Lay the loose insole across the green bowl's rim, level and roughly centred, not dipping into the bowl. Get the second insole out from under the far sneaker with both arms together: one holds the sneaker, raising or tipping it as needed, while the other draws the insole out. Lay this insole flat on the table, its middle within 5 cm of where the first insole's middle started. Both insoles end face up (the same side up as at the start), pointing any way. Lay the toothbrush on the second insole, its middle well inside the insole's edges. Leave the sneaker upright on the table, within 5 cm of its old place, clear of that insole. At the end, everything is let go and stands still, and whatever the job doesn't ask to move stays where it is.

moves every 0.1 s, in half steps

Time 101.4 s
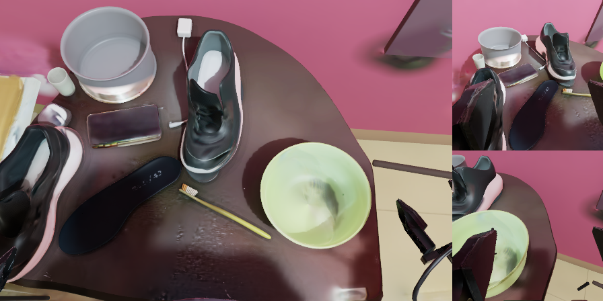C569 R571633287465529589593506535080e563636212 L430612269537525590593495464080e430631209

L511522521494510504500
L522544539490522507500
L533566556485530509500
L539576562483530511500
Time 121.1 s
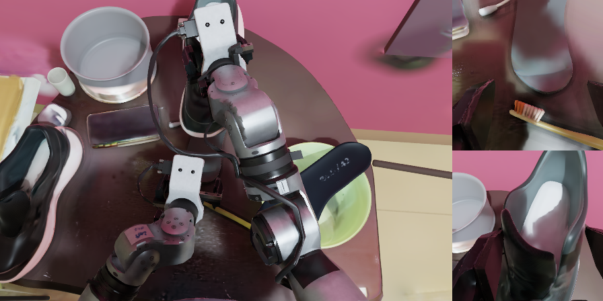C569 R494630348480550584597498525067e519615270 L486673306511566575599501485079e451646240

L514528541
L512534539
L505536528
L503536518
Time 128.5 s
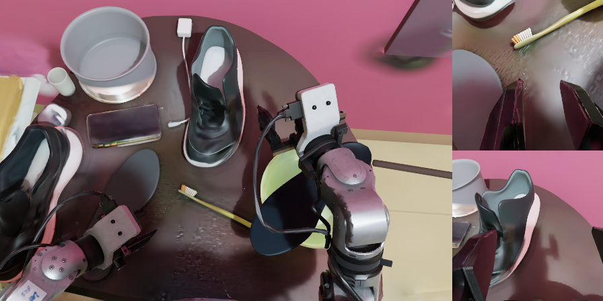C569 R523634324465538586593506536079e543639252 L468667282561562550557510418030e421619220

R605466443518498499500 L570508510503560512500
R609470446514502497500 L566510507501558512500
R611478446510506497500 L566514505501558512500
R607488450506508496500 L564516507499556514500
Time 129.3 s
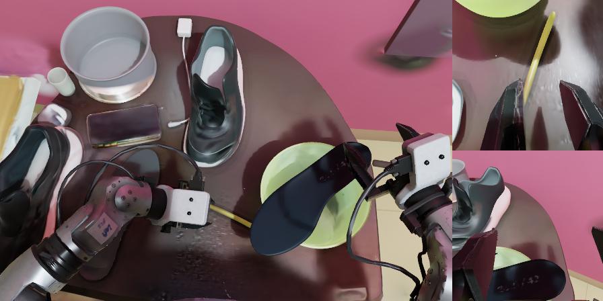C569 R554629306465530589593500537079e562638233 L496668286572570499484515403030e433630250

R529500489 L550510509501550522500
R516502495e511494487 L536508510501548526500
R516504497e509494486 L525506511500546530500
R516504497 L509504511501530522500
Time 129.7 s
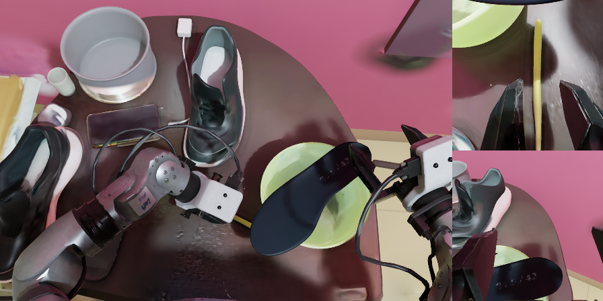C569 R555628306464529589593501538079e563638231 L503670286559578479455510411030e443628261

R514504497 L501500510501512512500
R514504497 L495496510
R508504498 L501488512
R504502498 L503488514
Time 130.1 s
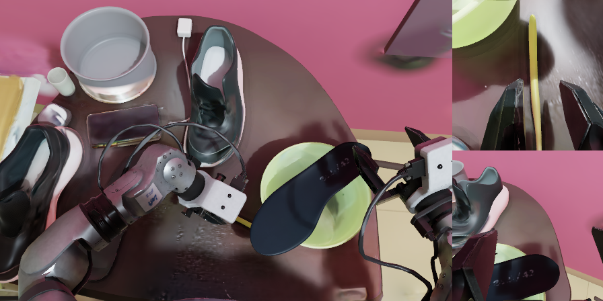C569 R557629306465530589593501536079e564638230 L503671286555580477452508413030e445628262

L503488514
L501490512
L502494506
L502496504
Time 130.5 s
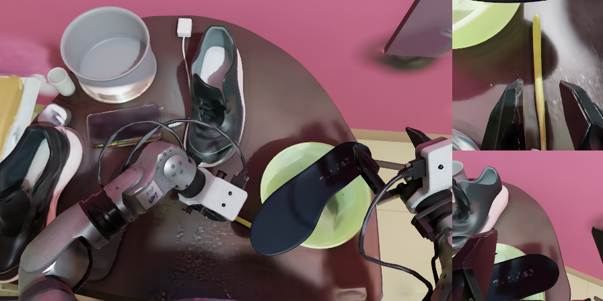C569 R557629305465530589593502536079e564638230 L503670287555581478451509413030e445627263

L500496504
L500496502
L500498502
hold
L506516498
L510534497500496500500
L508542494
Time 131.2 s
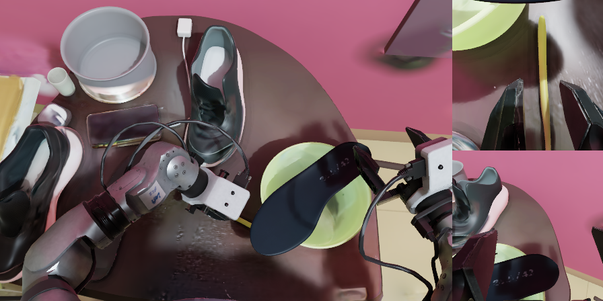C569 R557629305465530589593501536079e564638230 L504671287556580479452510413030e446628263

L505544490
L502538492
L502536492
L500534492
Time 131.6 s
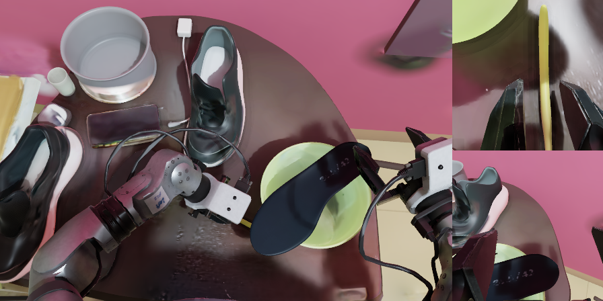C569 R557629305465530589593501536079e564638230 L505678287556581480454510412030e447630262

L502534492
L500524492
L500516492
L498510492498500502470
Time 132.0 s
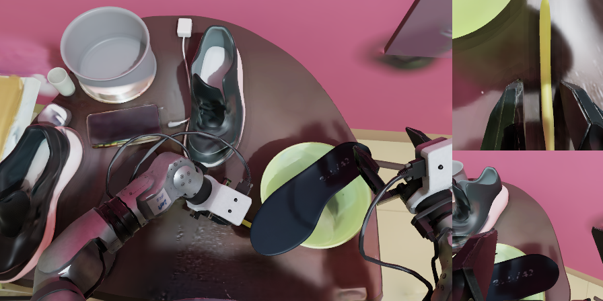C569 R557629305465530589593501536079e564638230 L505680287556581480454510412023e448631262

L498508492498500502470
L499508490498500500484
L499508490498500500492
L498508492498500502492
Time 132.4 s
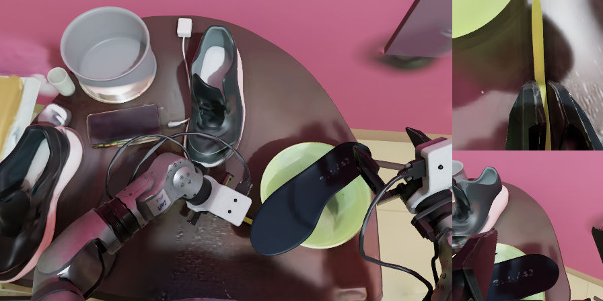C569 R557629305465530589593501536079e564638230 L505680287556581481454511412009e448631261

L498506492498500502492
L490492493
L482476497
L476458503
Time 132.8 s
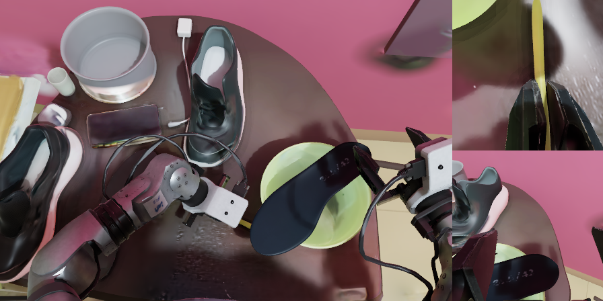C569 R557629305465530589593501536079e564638230 L502679286554582479453508412009e446631261

L480446509
L487446513
L491452514
L497468510
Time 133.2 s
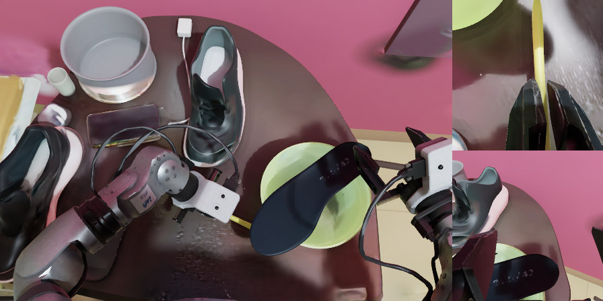C569 R557629305465530589593501536079e564638230 L500673286554581479453508412009e443628261

L499478510
L503486510
L501486510
L503488510
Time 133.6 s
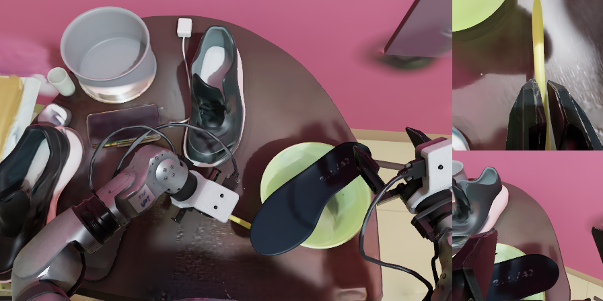C569 R557629305465530589593501536079e564638230 L499672286554581479453508412009e443628261

L503488510
L504490508
L502494504
L502496502
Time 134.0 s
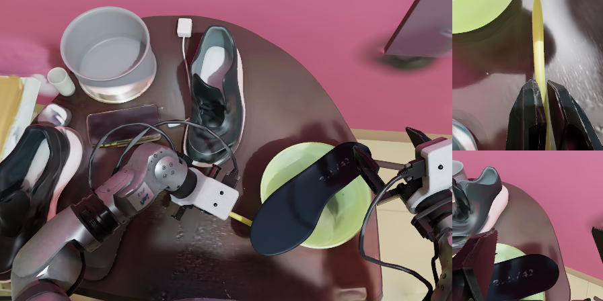C569 R557629305465530589593501536079e564638230 L500671287555581480454509412009e442627261

hold
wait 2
L476498501500484500492
L454496504500470498492
L430494506500452498492
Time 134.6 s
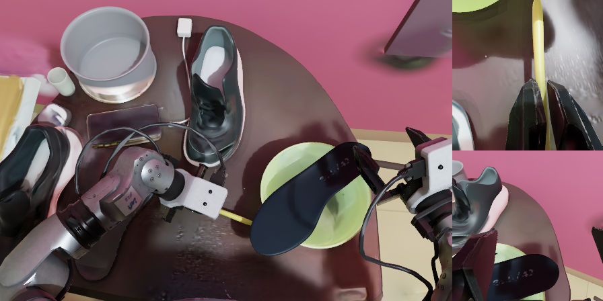C569 R557629305465530589593501536079e564638230 L494671288557581487465510407009e438627258

L427492510500444498492
L425490514500438500492
L427492516500434500492
L429496516500434500492
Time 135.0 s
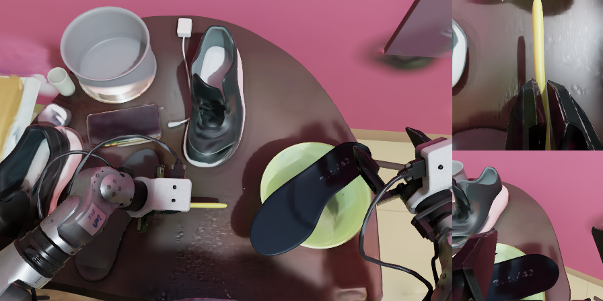C569 R557629305465530589593501536079e564638230 L482670290558581505496509401009e429625249

L431498516500432500492
L435498515500434500492
L437500513500434500492e491516451
L437502513502434500492e498524456
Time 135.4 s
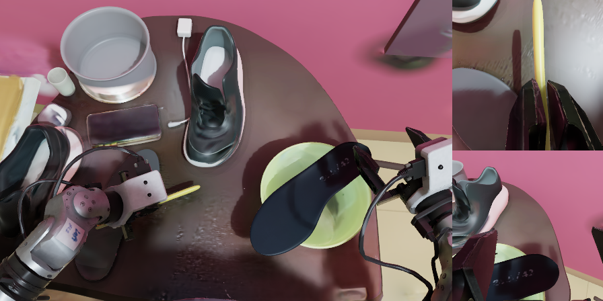C569 R557629305465530589593501536079e564638230 L470670292551581529539508408009e426626240

L437504515502434502492
L437506517502434502492
L443512517500434502492
L445514513500436502492
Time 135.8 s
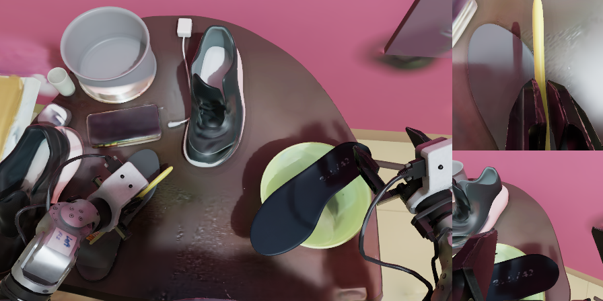C569 R557629305465530589593501536079e564638230 L461671295536580548571509430009e428632235

L446516507498440504492
L452520501496450504492
L458522498496458504492
L468530494496472504492
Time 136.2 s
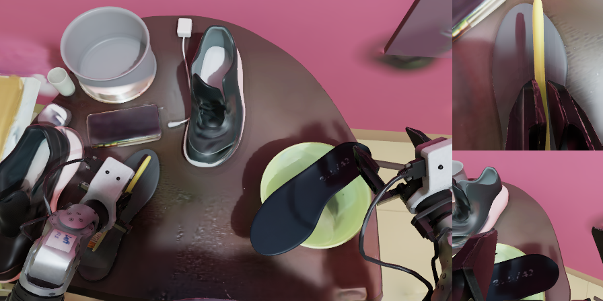C569 R557629305465530589593501536079e564638230 L455673297522580556588508453009e433637233

L474538491496482506492
L478540493496492506492
L486540493
L492532492
